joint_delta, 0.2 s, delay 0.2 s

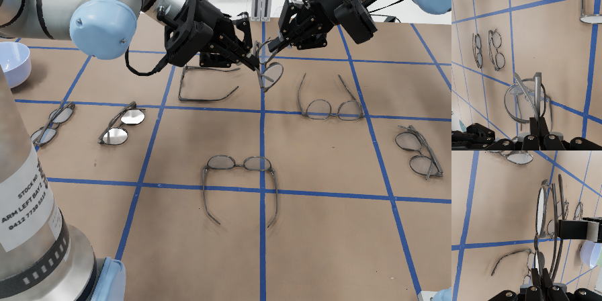R joints 94 -75 108 -126 -43 172, 528 -11 188, -2 73 -68, -20 67 72, 4. L joints -91 -96 -126 -34 43 -189, 473 33 185, 14 -74 -66, 2 67 -75, 3. Camera -134 47 572, 69 4 -72, 6 -100 1

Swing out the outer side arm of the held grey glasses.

R499499501500502342496 L512486636171515630497
